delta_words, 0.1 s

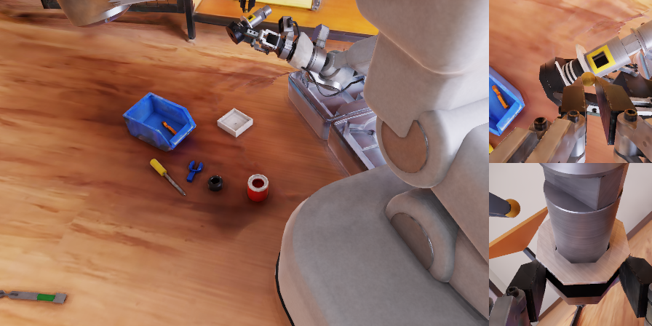R -21 559 944, -94 -34 7, -19 68 71, 52. L 5 496 937, -8 89 45, 99 2 14, 11. Camera 867, 0 75 66, 100 0 0

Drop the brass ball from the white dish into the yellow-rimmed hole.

R close 41 L right 5 away 9 tipaway 0 close 7
